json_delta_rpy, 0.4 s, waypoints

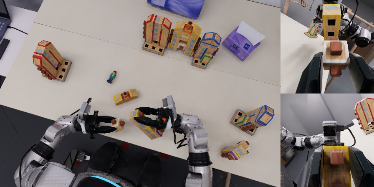R 254 41 183, -27 96 9, 83 28 -49, 31. L 198 105 129, 39 -91 16, -84 -27 48, 31. Camera 137 -22 857, 26 12 -96, 43 -90 0

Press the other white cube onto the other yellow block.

{"right": {"position": {"x": -0.6, "y": -0.3, "z": 0.5}, "rotation": {"roll": -0.1, "pitch": 0.1, "yaw": 0.0}, "grip": 0.00}, "left": {"position": {"x": 5.4, "y": -4.7, "z": 5.3}, "rotation": {"roll": -0.2, "pitch": 0.2, "yaw": 0.2}, "grip": 0.00}}
